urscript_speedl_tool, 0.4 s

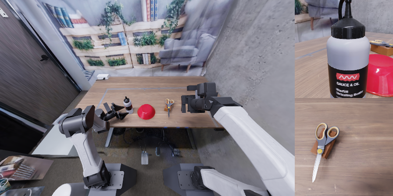R 257 454 308, 0 77 64, 100 0 0, 74. L -201 596 411, 80 0 60, 60 1 -80, 74. Camera 642, -1 73 68, 100 2 0

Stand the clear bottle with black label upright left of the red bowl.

speedl(in_tool([0.000, 0.000, 0.000, 0.00, 0.00, 0.00]), a=5) # right
rq_move(0) # right
speedl(in_tool([0.054, 0.000, -0.142, 0.00, -0.02, 0.00]), a=5) # left
rq_move(0) # left
